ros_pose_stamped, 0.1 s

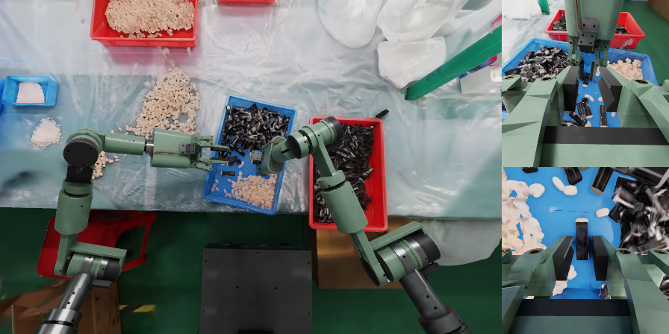R 568 6 22, 3 19 -98, 98 -17 0, 22. L 570 123 141, 0 -86 -50, -100 0 -1, 22. Camera 451 41 834, 12 0 -99, 2 -100 0
right_pose: {position: {x: 0.5685, y: 0.0060, z: 0.0215}, orientation: {x: -0.762, y: -0.640, z: -0.072, w: 0.061}}
right_gripper: {position: 0.0218}
left_pose: {position: {x: 0.5702, y: 0.1227, z: 0.1412}, orientation: {x: 0.611, y: -0.615, z: 0.355, w: 0.350}}
left_gripper: {position: 0.0224}

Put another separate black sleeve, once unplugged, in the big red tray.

right_pose: {position: {x: 0.5682, y: 0.0068, z: 0.0158}, orientation: {x: -0.763, y: -0.639, z: -0.073, w: 0.061}}
right_gripper: {position: 0.0220}
left_pose: {position: {x: 0.5704, y: 0.1227, z: 0.1414}, orientation: {x: 0.611, y: -0.615, z: 0.355, w: 0.350}}
left_gripper: {position: 0.0243}
